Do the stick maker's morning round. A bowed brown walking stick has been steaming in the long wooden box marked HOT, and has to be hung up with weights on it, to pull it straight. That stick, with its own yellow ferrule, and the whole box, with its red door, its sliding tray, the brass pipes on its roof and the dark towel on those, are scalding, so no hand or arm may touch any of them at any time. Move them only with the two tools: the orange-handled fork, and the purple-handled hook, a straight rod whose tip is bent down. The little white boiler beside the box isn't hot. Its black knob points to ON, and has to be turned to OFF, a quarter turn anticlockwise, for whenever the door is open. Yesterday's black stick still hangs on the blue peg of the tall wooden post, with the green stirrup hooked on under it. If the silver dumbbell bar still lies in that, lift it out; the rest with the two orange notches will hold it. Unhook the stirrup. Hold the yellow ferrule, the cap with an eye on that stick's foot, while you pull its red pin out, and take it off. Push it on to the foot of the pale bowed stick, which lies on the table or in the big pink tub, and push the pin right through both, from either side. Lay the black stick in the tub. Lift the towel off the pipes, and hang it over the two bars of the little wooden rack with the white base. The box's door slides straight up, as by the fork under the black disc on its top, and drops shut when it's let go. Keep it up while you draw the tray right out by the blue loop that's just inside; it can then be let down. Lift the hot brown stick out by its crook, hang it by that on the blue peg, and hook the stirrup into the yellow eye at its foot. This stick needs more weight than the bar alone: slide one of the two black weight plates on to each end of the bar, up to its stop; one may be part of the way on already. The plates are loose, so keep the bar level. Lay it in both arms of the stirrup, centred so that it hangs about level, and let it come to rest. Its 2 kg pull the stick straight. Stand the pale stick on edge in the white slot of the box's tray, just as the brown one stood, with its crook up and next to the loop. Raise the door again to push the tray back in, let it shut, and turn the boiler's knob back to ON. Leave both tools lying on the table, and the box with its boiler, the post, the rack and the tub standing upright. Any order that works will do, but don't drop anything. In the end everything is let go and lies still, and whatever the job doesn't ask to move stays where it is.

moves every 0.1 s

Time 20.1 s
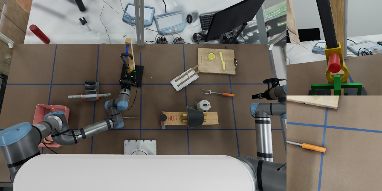C576 R708800318506599510599493507087 L473831377513538592599503485018

L500499500500500499476
L500499500500500499490
L500499500500500499490
L499500500500500500490
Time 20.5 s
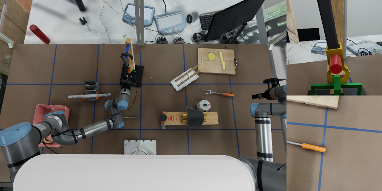C576 R708800318506599510599493507087 L473831377513538592599503484011

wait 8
L500497500
L500494500
L500494497
L500494496
L499496486
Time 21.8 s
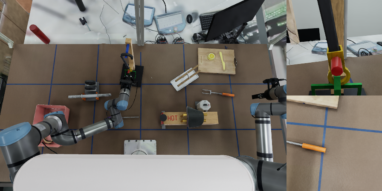C576 R708800318506599510599493507087 L473830377513538592599503485011

L498498476
L496499462
L495500451
L492501444494498498490
